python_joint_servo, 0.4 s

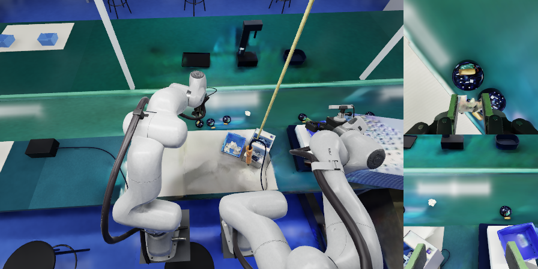R joints 3 -57 -57 -152 -1 154 -53, 352 -547 390, 84 1 -55, 1 -100 0, 86. L joints -12 31 -9 -102 6 134 -80, 626 -24 99, 2 -1 -100, 85 -52 2, 26. Camera -178 6 1176, 52 -3 -85, -6 -100 0
right.servo_j([0.051, -0.988, -1.000, -2.661, -0.021, 2.687, -0.928])
right.gripper.move(0.086)
left.servo_j([-0.203, 0.546, -0.150, -1.781, 0.113, 2.337, -1.405])
left.gripper.move(0.026)

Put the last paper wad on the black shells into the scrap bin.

left.servo_j([-0.188, 0.519, -0.167, -1.783, 0.106, 2.292, -1.328])
left.gripper.move(0.000)
